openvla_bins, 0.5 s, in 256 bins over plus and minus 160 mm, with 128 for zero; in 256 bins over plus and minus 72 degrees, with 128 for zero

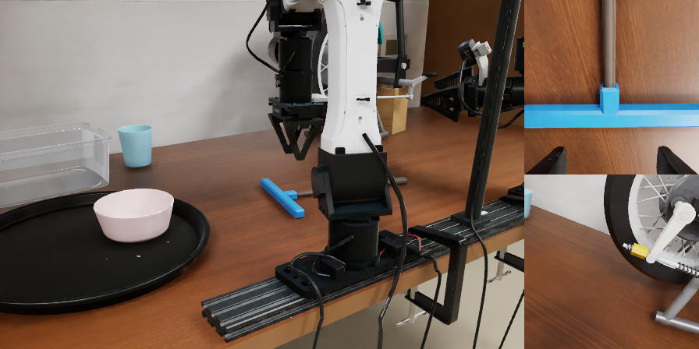R 349 -167 984, -83 -10 55, 52 -46 72, 95. L 58 -44 873, 0 95 30, 33 28 -90, 47. Camera 329, -1 -95 -31

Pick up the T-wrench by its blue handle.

128 128 128 128 128 128 255 132 156 133 128 128 128 128
